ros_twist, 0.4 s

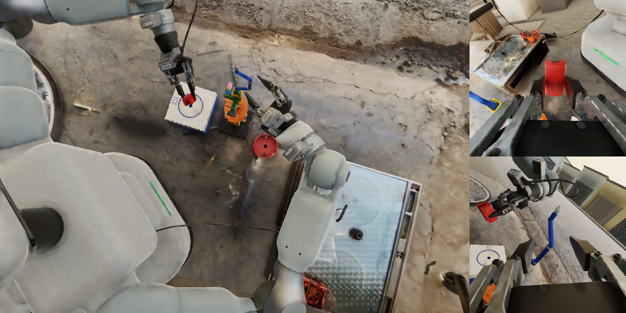R 508 65 576, -3 98 -20, 79 15 59, 56. L 350 173 476, -22 -85 -48, -88 38 -27, 28. Camera 319 -126 1253, 6 9 -99, 83 -56 0

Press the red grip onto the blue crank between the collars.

right_twist: {linear: {x: -0.001, y: 0.000, z: 0.001}, angular: {x: 0.00, y: 0.00, z: 0.00}}
right_gripper: {position: 0.057}
left_twist: {linear: {x: 0.215, y: -0.043, z: 0.088}, angular: {x: -0.72, y: 0.53, z: 0.72}}
left_gripper: {position: 0.000}
